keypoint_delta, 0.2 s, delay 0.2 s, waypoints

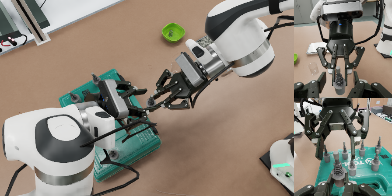R 30 602 273, -81 47 -36, -41 0 91, 26. L 10 558 261, 81 46 36, 41 0 -91, 57. Camera 810, 1 90 43, 100 -1 0

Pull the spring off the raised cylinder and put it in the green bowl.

R500500500490500523511500476 L506505505491499522510499479
